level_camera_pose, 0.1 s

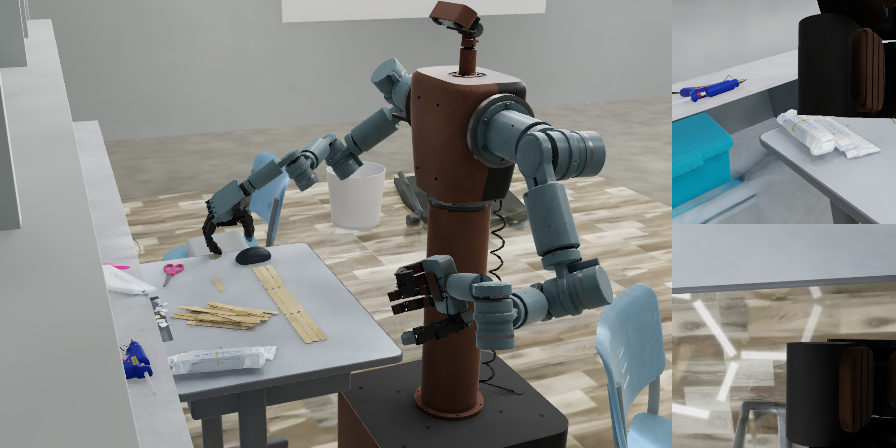R -279 807 2086, 46 86 24, 88 -40 -27, 85, tips -76 -61 117, -96 -156 118, -75 -173 114, -14 -82 63, 5 -92 53. L 119 699 1384, -89 33 -31, -33 0 95, 147, tips -81 47 121, -118 210 87, -92 222 82, -12 82 61, 8 92 53. Camera 849, 0 34 94, 100 0 0
R430702771546586524588460473085t500500500i500500500m500500500r500500500l500500500 L530675596411533469467500595147t500500500i500500500m500500500r500500500l500500500

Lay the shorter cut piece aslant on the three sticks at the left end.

R430701771546585524588460474088
